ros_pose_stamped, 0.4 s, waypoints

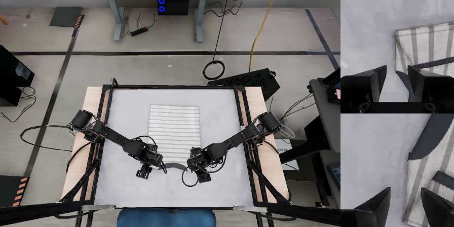R -173 -121 44, -19 23 -95, 97 22 -14, 34. L -158 122 44, -18 -22 -96, 96 -26 -12, 34. Camera -295 19 1035, 42 0 -91, 1 -100 0
right_pose: {position: {x: -0.1727, y: -0.1212, z: 0.0436}, orientation: {x: -0.625, y: -0.766, z: -0.031, w: 0.148}}
right_gripper: {position: 0.0340}
left_pose: {position: {x: -0.1579, y: 0.1222, z: 0.0443}, orientation: {x: 0.780, y: 0.609, z: -0.139, w: 0.030}}
left_gripper: {position: 0.0344}

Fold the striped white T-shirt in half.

right_pose: {position: {x: -0.1735, y: -0.1217, z: 0.0393}, orientation: {x: -0.629, y: -0.763, z: -0.034, w: 0.146}}
right_gripper: {position: 0.0349}
left_gripper: {position: 0.0350}
